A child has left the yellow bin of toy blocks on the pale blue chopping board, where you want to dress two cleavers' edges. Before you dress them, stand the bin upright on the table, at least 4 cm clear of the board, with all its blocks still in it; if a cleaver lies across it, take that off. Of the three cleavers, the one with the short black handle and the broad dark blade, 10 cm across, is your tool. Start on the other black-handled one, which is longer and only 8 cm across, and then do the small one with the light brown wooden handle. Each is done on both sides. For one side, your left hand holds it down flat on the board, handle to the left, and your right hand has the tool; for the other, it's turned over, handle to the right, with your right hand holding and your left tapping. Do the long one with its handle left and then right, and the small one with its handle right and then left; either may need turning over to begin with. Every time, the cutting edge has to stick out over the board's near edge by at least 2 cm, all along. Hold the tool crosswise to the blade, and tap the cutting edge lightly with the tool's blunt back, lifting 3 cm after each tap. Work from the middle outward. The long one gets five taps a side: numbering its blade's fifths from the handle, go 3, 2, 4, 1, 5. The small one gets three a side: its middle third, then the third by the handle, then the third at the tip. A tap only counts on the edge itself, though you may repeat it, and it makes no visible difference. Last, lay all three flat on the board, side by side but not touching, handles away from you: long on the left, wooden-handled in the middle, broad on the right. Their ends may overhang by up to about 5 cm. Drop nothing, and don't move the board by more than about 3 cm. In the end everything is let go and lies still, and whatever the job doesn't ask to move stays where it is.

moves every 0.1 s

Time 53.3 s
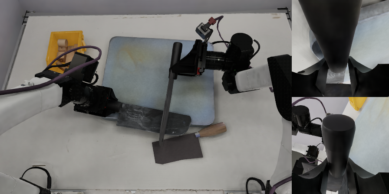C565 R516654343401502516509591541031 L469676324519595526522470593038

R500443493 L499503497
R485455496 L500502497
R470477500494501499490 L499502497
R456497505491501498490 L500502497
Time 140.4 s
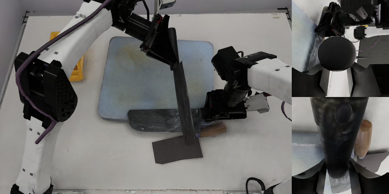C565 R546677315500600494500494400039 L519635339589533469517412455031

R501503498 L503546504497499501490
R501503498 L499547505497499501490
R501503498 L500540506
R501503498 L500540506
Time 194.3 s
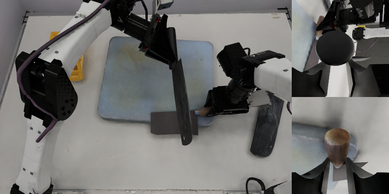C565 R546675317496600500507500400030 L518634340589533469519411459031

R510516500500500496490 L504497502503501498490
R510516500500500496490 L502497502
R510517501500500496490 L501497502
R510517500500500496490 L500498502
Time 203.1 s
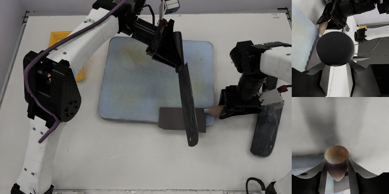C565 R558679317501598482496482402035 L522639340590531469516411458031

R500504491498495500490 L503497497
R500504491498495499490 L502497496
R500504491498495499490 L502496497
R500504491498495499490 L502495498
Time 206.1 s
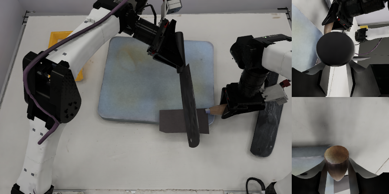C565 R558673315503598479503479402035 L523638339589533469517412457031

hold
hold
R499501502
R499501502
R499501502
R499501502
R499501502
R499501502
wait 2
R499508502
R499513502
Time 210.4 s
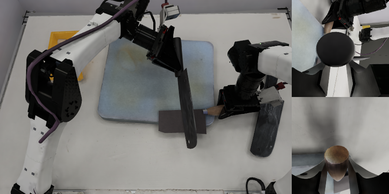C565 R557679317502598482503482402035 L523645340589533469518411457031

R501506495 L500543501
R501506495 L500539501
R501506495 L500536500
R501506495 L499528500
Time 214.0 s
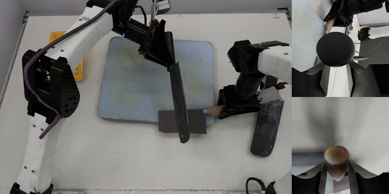C565 R557679317502598482503482402035 L515642343589534470520411459031

R501506495 L476504488
R501506495 L487519488
R501506495 L494521488
R501506495 L499524490
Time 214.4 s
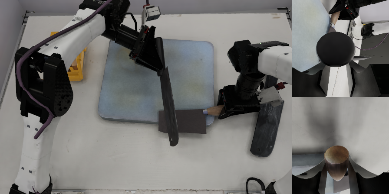C565 R557679317502598482503482402035 L509648342589535470521411460030

R501506495 L501522494502502499490
R501506495 L502524495502502499490
R501506495 L501524495
R501506495 L501525495
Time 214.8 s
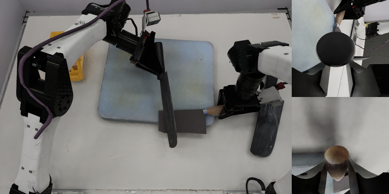C565 R557679317502598482503482402035 L510653342589534470520411458030

R501506495 L501528493
R501506495 L501525495
R501507495 L502521496
R501507495 L502494498
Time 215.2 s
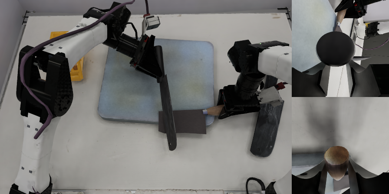C565 R557679317502598482503482402035 L509655341589534470520410461030

R501507495 L502471498
R501507495 L502453498
R501507495 L501441496
R501507495 L499459490
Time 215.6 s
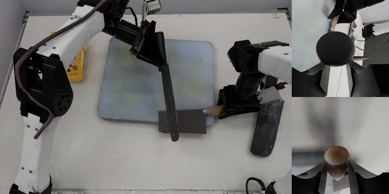C565 R557679317502598482503482402035 L510641345590533472517414453030

R501507495 L498482486494501503490
R501507495 L498501485492501503490
R501507495 L498504487493501503490
R501507495 L499504489494501502490
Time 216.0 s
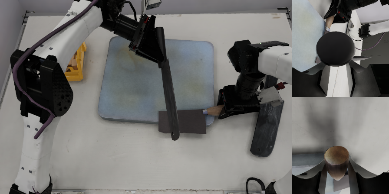C565 R557679317502598482503482402035 L510638344590534472518413455030

R501507495 L499504489495501502490
R501507495 L500504490496501502490
R501507495 L500502492497501501490
R501507495 L501497496
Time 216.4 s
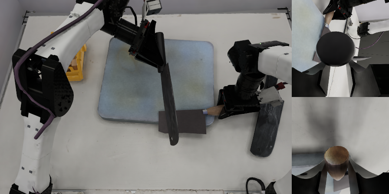C565 R557679317502598482503482402035 L510640341589534469520411459030

R501506495 L500495499
R501507495 L499495500
R501507495 L499495501
R501507495 L499495501
R501507495 L499495501
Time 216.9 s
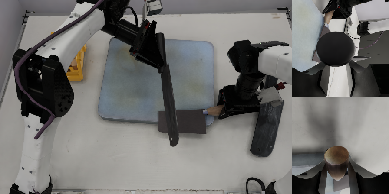C565 R557679317502598482502482402035 L510640341589534469520411459030

R501507495 L499495501
R501506495 L500496501
R501507495 L500498501
R501507495
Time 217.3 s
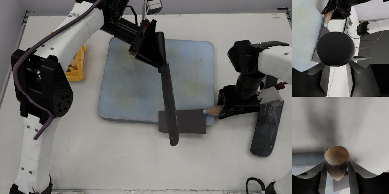C565 R557679317502598482502482402035 L510639341589534469519411458030

R501507495
R501507495
R501507495 L489504492498494500490
R501506495 L478508483496488499490
R501507495 L479506483497488499490
R501496495 L479502490500484499490
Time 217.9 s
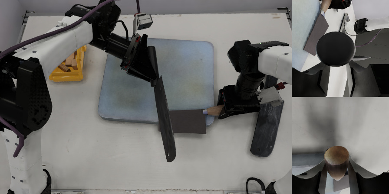C565 R557679317502598482502482402035 L504641331590533473524409467030

R501486495 L481506499503482499490
R501485495 L484516498500484501490
R513479495 L484522495497483503490
R525473497 L485525497498481504490
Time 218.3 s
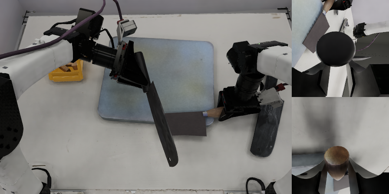C565 R557679315502598479502478402035 L497642325593533485528408472030

R526473501 L488525498499484504490
R533467505 L486526497498482505490
R536462509504498500490 L488527500499481505490
R530463510505497500490 L489527501499483505490
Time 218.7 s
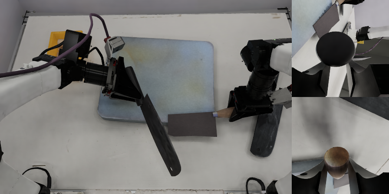C565 R566676315502597475500475403035 L492648317593536496535408482030

R529456510506497499490 L486530499497482506490
R526450508505496499490 L485530500497480507490
R520453506504496499490 L487528503498482506490
R513458506509493502490 L484531500496480508490
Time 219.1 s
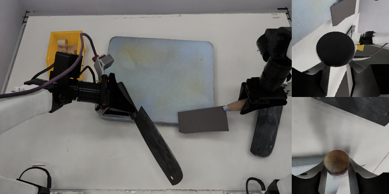C565 R572669318502597478500478403035 L487655311591542505542409494030

R506467502512489504490 L483531502495478508490
R502472500511490503490 L486528505497481507490
R498474502514487505490 L484529503495479508490
R494477505517485508490 L484529504494478509490
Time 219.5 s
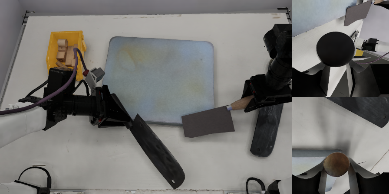C565 R572665317501599485510485402035 L483662306586548514548412508030

R488476509521482510490 L480530501492475510490
R484473513524481511490 L477528499489474511490
R479469518526480512490 L477524502488474511490
R476468521527479513490 L477522502486474511490
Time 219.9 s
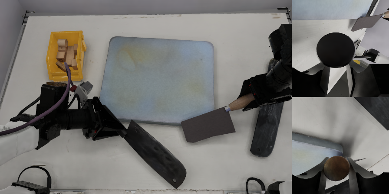C565 R568661318494600499525501403035 L477666301578557524551418526030

R472467522528479513490 L477524498483474512490
R468466522528479513490 L477526493480475512490
R465463524529479514490 L477527491479475512490
R463460527529479514490 L478527490478476512490
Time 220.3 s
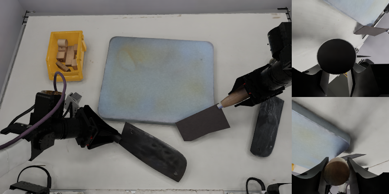C565 R560657320483597514541520411035 L472669297569567528550429549030

R462458528530479514490 L479527490477477512490
R460457528530479515490 L480527490476478512490
R458455529531479515490 L481526492475480512490
R457452529531479516490 L483525493475481513490
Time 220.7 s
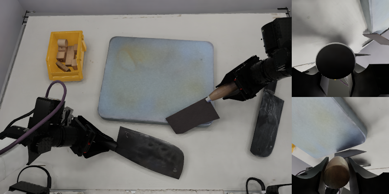C565 R550652324470592526553539424035 L468673291559578521545446572030

R456450530532479516490 L484523496475483513490
R455447531533479516490 L485522500475485514490
R454445532534479517490 L485521503475487515490
R453442533535479518490 L486521502475489515490
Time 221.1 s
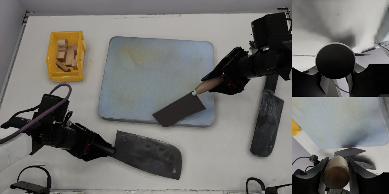C565 R540648327457584532560553440035 L466676288553584508539467586030

R453440534535479518490 L486521502475491516490
R453440534535479518490 L487521500475492516490
R453440535535479518490 L487525501484497521490
R464444531531484516490 L487523500491499520490
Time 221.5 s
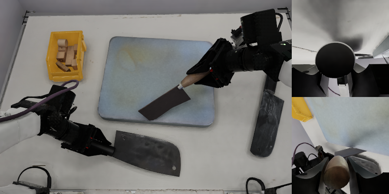C565 R528643331441572537562569462035 L466677289546588492534491594030

R464439532532483517490 L486527500499503525490
R463434532534482518490 L486525500500503521490
R468437528531485516490 L485523501500502518490
R465436527532483517490 L484520504500501515490
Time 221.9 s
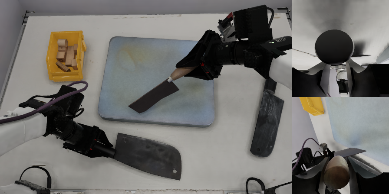C565 R521640335432562538559578478035 L466679288538592491536494593030

R464434525533482517490 L484519504500500513490
R470437524531484516490 L485518504500501513490
R468435524533483517490 L486518504500501512490
R468433522534481518490 L487517503500501511490
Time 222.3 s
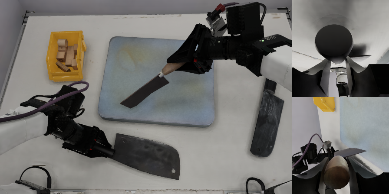C565 R514637338423553537554584494035 L465681288534594490536496593030

R473435521532484516490 L489513503501501509490
R472434520533483517490 L491509504502501507490
R479438515530486515490 L494505504502501505490
R478437515531484517490 L496503503501501503490
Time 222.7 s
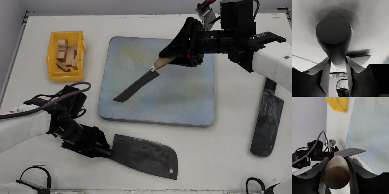C565 R509634341416543533548587509035 L463683288529595490537498593030

R477437515532483517490 L497503502
R478437514532484516490 L497503500
R480438512533483516490 L497503500
R482438510533484516490 L497503500
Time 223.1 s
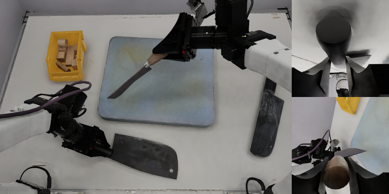C565 R505632343411534529541589521035 L463683289529595491537498593030

R484439509532484516490 L497503500
R487442509530486515490 L497503500
R488443507530486515490 L497503500
R488443506531485515490 L497502499
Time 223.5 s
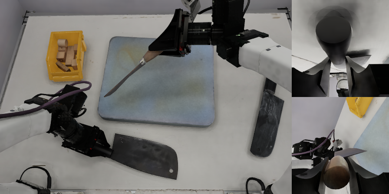C565 R502630345406525523532589533035 L463683289529595491537498593030

R487443506532484516490 L498502499
R490445505530487514490 L498502499
R493447503526490512490 L498502499
R497449501523493510490 L498502499
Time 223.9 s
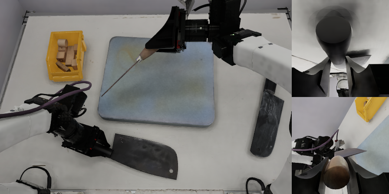C565 R499628346403517517522587544035 L463683289529595491537498593030

R498450502522495509490 L498502499
R498452503521496508490 L498502499
R498453503520496507490 L498502499
R499456503519497507490 L498502499
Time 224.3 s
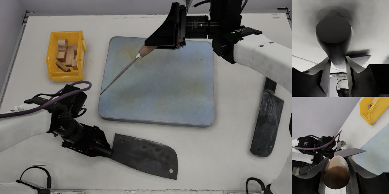C565 R499624346402512514518584551035 L463683289529595491537498593030

R499464502515498506490 L498502499
R501476501511499504490 L498502499
R502484500507500502490 L498502499
R502487500504501501490 L498502499
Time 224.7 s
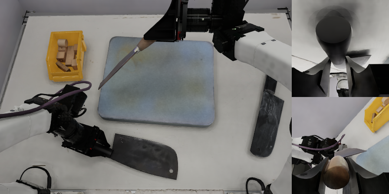C565 R498618346401507512513580559035 L463683289529595491537498593030

R501490501503502501490 L498502499
R500495501 L498502499
R500500502 L498502499
R500504503 L498502499
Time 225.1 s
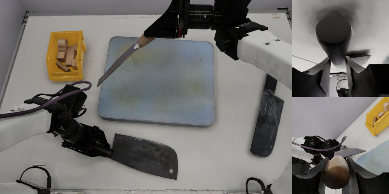C565 R498615345401505513512577562035 L463683289529595491537498593030

R500506503497502499490 L498502499
R500506503497502499490 L498502499
R500506503497502499490 L498502499
R500506502 L498502499
R500505502 L498502499
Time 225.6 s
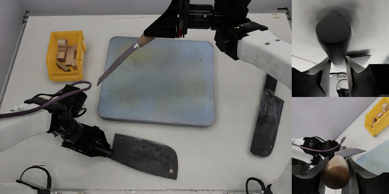C565 R498615346401505514513577562035 L463683289529595491537498593030

R500505501 L498502499
R500505500 L498502499
R500505500 L498502499
R500505500 L499502499
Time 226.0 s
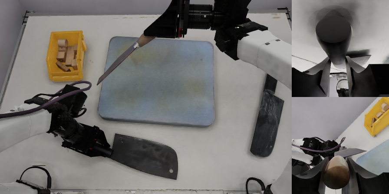C565 R498615346401506514514578562035 L463683289529595491537498593030

R500504500 L499502499
R500504500 L498502499
R500503500 L498502499
R500503500 L498502499
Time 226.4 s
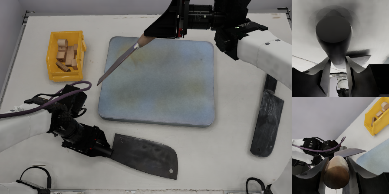C565 R499615346401506514514578561035 L463683289529595491538498593030

R497504495507499497490 L498502499500500501525
R494504491514499495490 L498502499500500501525
R493504488520499492490 L498502499500500501524
R491502483525498491490 L506495496498500496500
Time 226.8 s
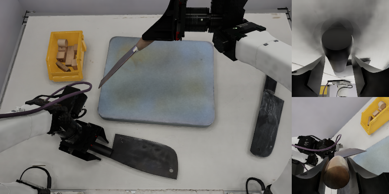C565 R497618345402510514517573566035 L460686290522597494538498593054

R491498480528498491490 L510491496499500499500
R493498481530498491490 L510490495501500505500
R494502482530498491490 L508490496504500510500
R495506484530499491490 L507490499506498513500
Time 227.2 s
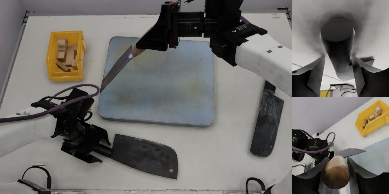C565 R494618340402515515521554582035 L461686288515599496542497591054

R495510485530499490490 L504491503506496515500
R494510485530499490490 L503492504506495517500
R494507487530498491490 L502494504506494516500
R495505489528498493490 L500497502505494515500
